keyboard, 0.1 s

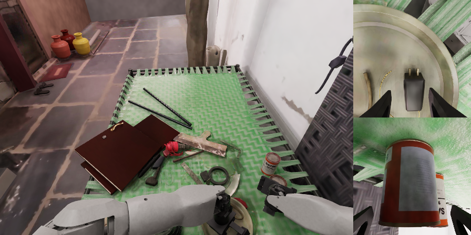R 451 773 375, 48 68 55, -81 11 57, 90. L 189 828 217, 20 96 -21, -71 0 -70, 43. Base. Camera 886, 0 68 74, 100 0 0

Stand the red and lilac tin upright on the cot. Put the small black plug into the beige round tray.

R> a4 r13 s3 L> a2 r16 z20
